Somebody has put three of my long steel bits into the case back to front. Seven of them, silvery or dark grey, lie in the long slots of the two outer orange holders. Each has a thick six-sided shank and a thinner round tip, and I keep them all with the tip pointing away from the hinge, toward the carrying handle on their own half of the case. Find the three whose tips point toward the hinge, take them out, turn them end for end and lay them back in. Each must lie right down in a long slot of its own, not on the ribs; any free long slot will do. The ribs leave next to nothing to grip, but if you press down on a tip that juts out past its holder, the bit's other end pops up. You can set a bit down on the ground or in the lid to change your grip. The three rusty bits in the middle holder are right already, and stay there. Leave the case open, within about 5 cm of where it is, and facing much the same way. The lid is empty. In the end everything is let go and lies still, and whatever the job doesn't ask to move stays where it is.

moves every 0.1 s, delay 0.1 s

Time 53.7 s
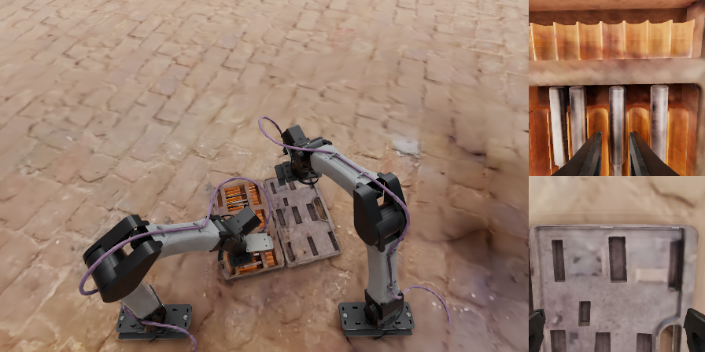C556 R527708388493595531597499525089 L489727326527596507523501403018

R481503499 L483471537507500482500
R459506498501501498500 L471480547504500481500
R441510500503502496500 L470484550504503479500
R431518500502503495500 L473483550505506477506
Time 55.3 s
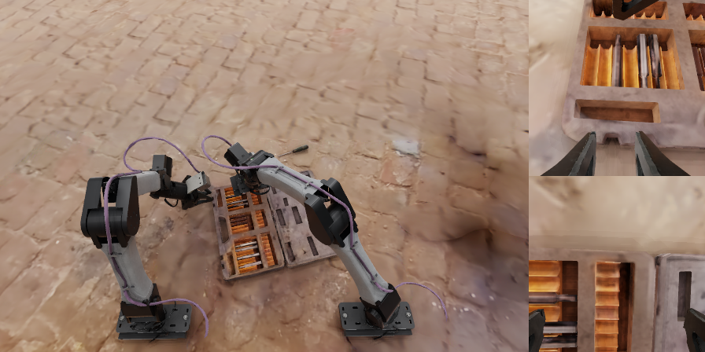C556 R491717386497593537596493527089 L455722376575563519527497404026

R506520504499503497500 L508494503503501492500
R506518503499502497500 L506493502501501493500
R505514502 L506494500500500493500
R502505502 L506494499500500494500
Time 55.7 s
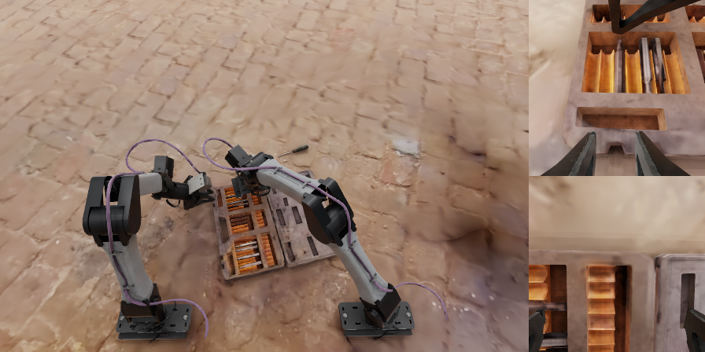C556 R493722387499593536596491525089 L456722377577561520526500403026

R500498502 L505494499500500494500
R499497501 L504495499499501495500
R499497501 L503496499500501496500
R499498500 L502498500
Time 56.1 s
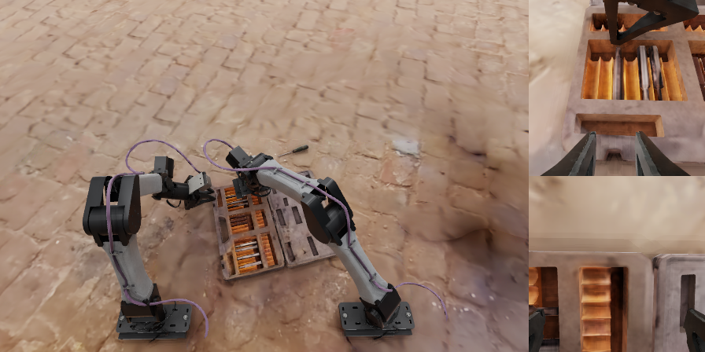C556 R493723387500593536596490525089 L457721377579558520525499403026

R499498500 L500499500
R499498500
R499498500
R499498500
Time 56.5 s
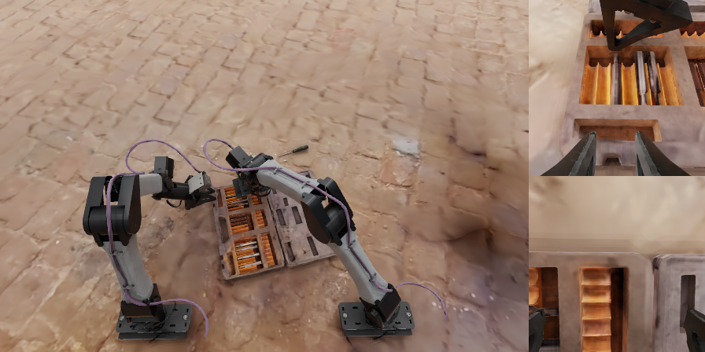C556 R493723387500593536596490525089 L457721377580556520525498403026

R499498500
R499498500
R499500500
R499501500
R499505499499500500500 L503502501
R500509499498500499500 L506504502
R501513498 L510506503
R501517497497500498500 L514508504500499499500
R502518497496500498500 L513507504
R502519496496500498500 L510507504
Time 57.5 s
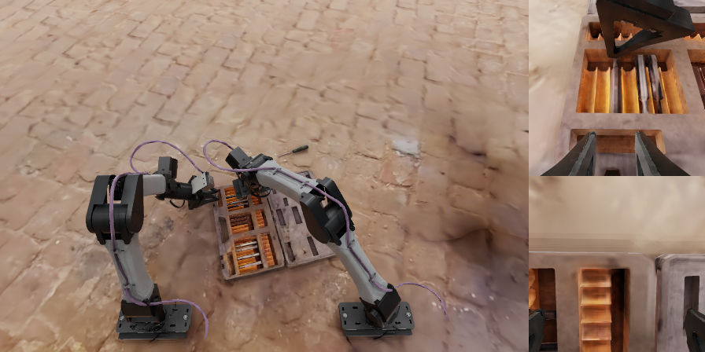C556 R493725387501593536596490525089 L460722378581555519524498403026

R502515497497500498500 L506503504
R501512497497500499500 L503501503
R501510497 L501501502
R501510497
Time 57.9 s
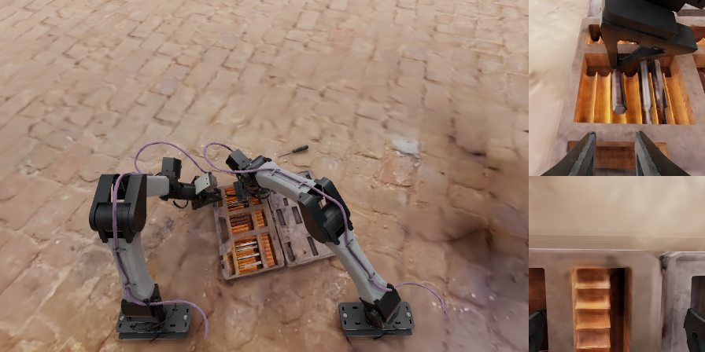C556 R494727387502594534596489525089 L462723379581555520525498403026

R501510497
R501510497
R501510497
R501510497
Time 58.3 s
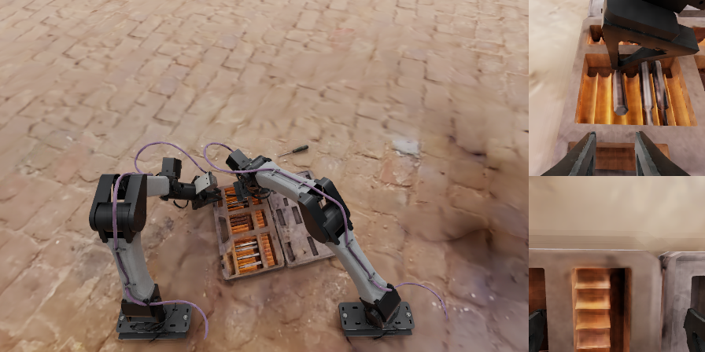C556 R494727387502594534596489525089 L463723379581554520525498403026

R501509497
R501509497
R501509497
R501509497
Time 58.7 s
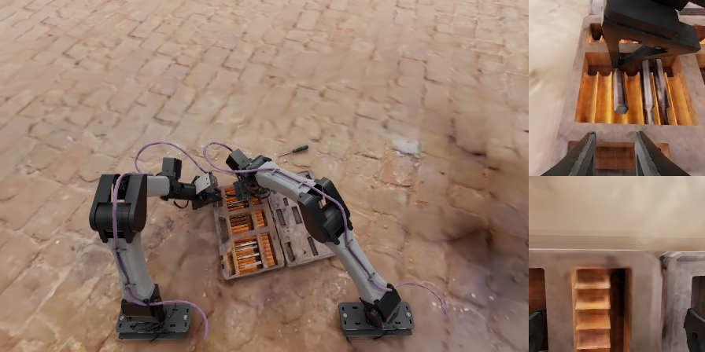C556 R494727387502594534596489525089 L462724379581555521526498403026

R501508497
R501508498
R501508497
R501508497
R501508498
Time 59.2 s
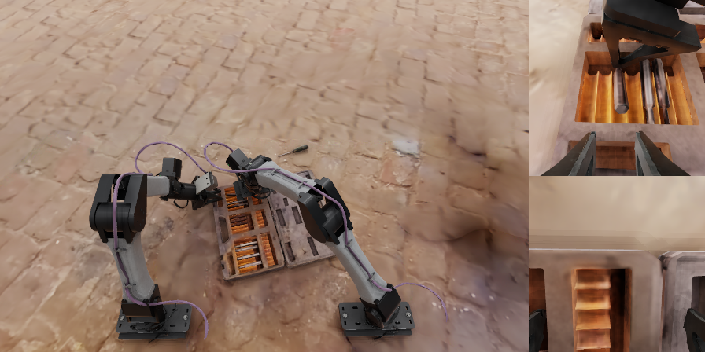C556 R494727387502594534596489525089 L462724379581555521526498403026

R501508497
R501508497 L502500499
R501509497 L504501499
R501508497 L508502500500498500500
R501508497 L510501502500497500500
R501508497 L511501504501497500500
R501508498 L512499507
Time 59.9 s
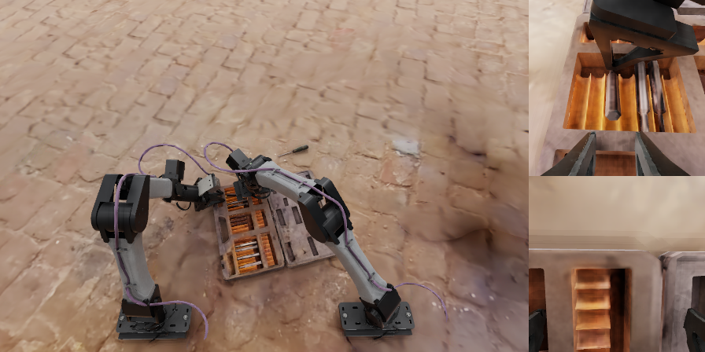C556 R494727387502594534596489525089 L465725378581555521526497404026

R501508497 L513500506
R501508497 L513501506
R501508497 L509501506
R501508497 L506502506
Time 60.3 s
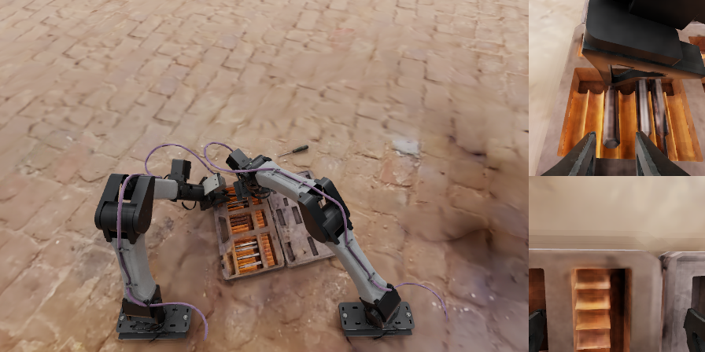C556 R494727387502594534596489525089 L469725379581555521527498404026

R501508497 L503502506
R501508497 L501501505
R501508497 L500500505501499500495
R501508498 L500499504501499500495
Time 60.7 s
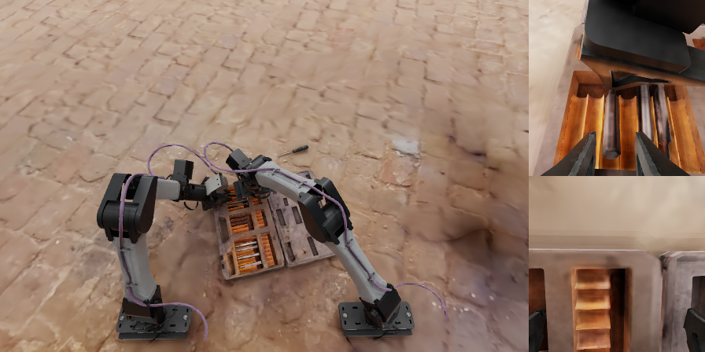C556 R494727387502594534596489525089 L470725379580556522528498404025

R501508497 L500499504501499500494
R501508497 L500499504501499500494
R501508497 L500499503501500500494
R501508498 L500500502500500500494
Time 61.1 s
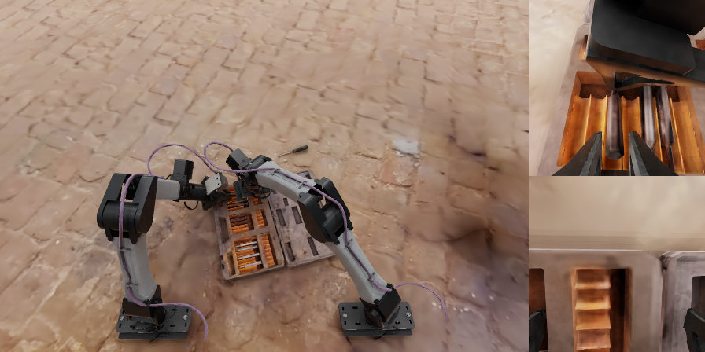C556 R494727387502594534596489525089 L470725380580555522528498404017

R501508497 L500500502500500500495
R501508497 L500499502501500500495
R501508497 L500499502500500500495
R501508497 L500499502500500500495
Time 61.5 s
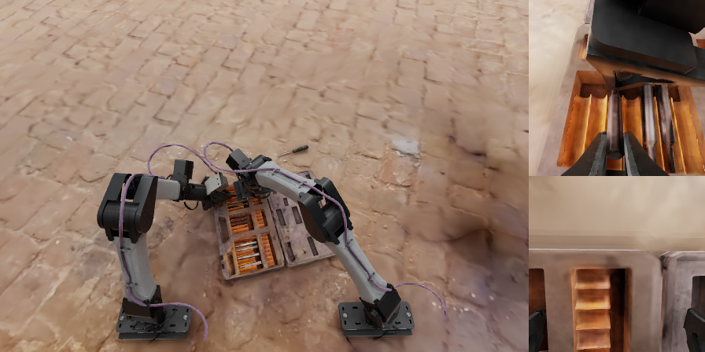C556 R494727387502594533596489525089 L470726380580555522528498404011

R501508497 L500499502500500500495
R500505498 L498498501501500500507
R499501499500500500500 L497497501
R499495500501500501500 L493492500
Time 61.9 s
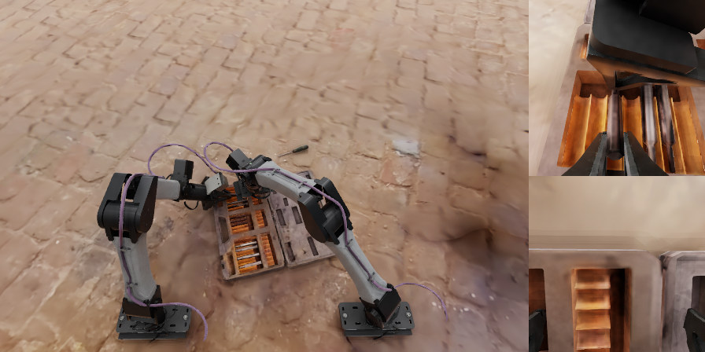C556 R494727387502594533596489525089 L470726380580556522528498404011

R498490500502500501500 L490488498
R498481500502499502500 L486480496
R497471500503499502500 L480471494
R499460499503499502500 L472463494
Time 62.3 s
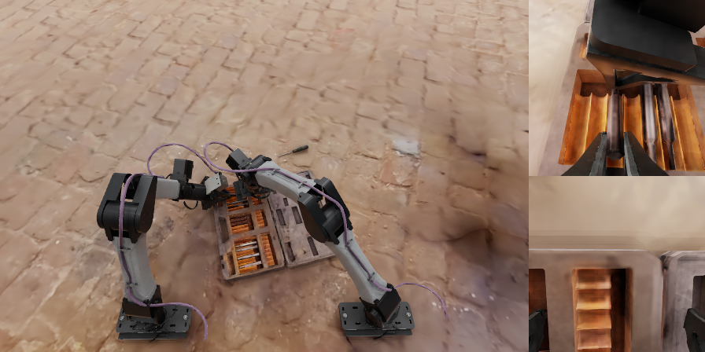C556 R493727387502594533596490525089 L469725379580556522528497404011

R501448499504499502500 L469459493502502499500
R513443501504499504500 L459464493502506499500
R526440503504499506500 L449471491502509499500
R545440505504499507500 L439479487501512499500
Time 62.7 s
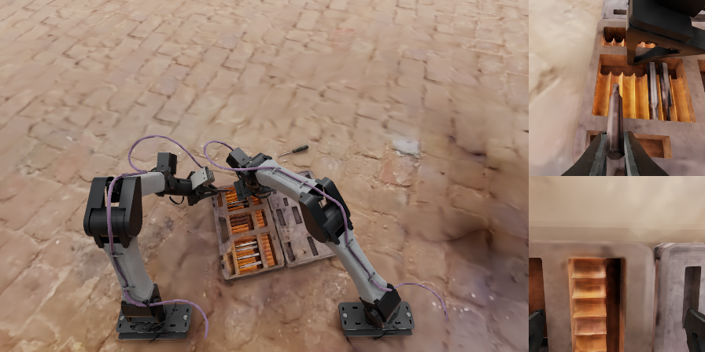C556 R495725386502595531596490525089 L457717381578558524530499405011

R560440509504499507500 L438489481498514499500
R567443512505498507500 L452505475495515498500
R560447512505496509500 L468512470494514496500
R542454508506494508500 L488521471495511495500
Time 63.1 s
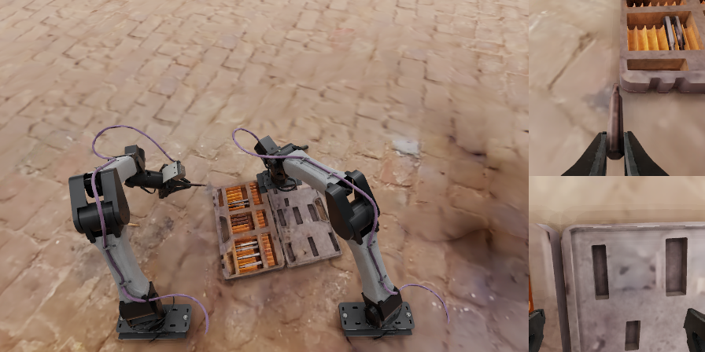C556 R517717387501596527598494520090 L434715383577560521523503403011

R528459505506493507500 L500527477496508496500
R511464503507493506500 L504527483497505496500
R500467501507493504500 L502525487498503497500
R495468501507494504500 L500523489499502497500
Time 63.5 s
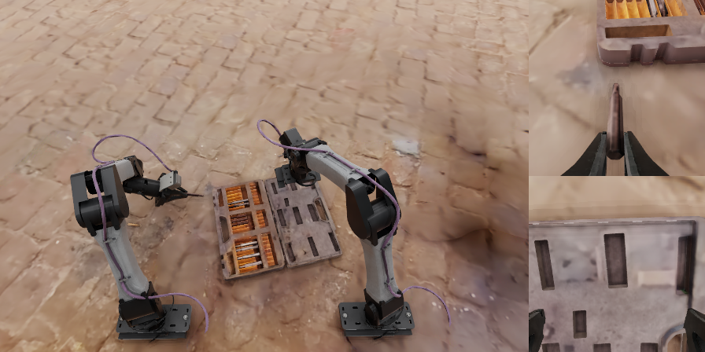C556 R528714389497597525598498521090 L432724379579559513517500401011

R495467502507496503500 L499521491
R496467502507496503500 L500518491
R496467502507497503500 L499519490
R497468502507497503500 L499517490
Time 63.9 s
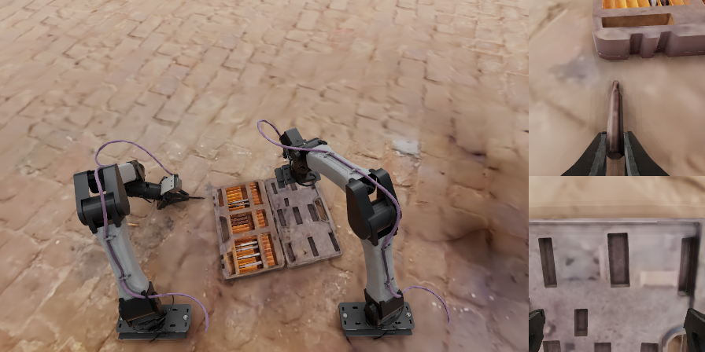C556 R528714389495597525597499523090 L432728379581557514516501401011

R497474501506498502500 L499515489497501501500
R498484500504499501500 L499513489497501502528
R499495499 L500512489497501502528
R500503499 L501509489496501501517
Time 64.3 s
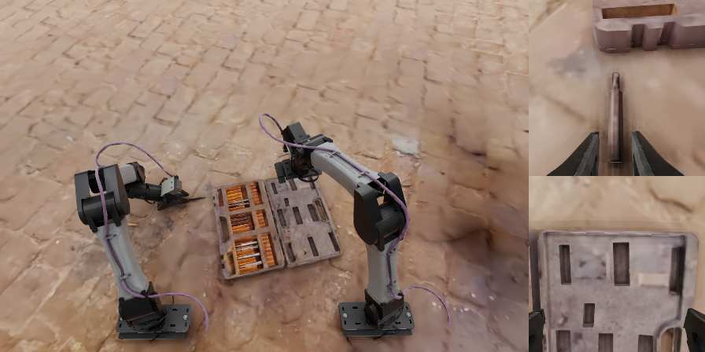C556 R527705389492595531597500525090 L431730379581557514516502401030

R501504500 L501505489496501499500
R502504500 L501502491496501499500
R502504500 L502500492497500498500
R501504500 L502500493497500499500
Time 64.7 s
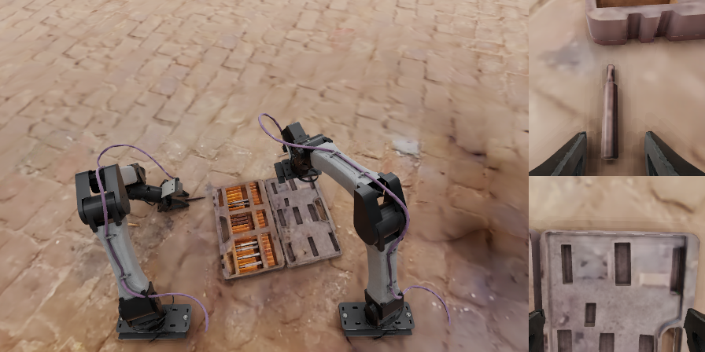C556 R526705389492595531597500525090 L431732378580558513515501401038

R501504500 L502500494
R501504500 L500500496
R501504500 L500500497
R501504500 L500500498
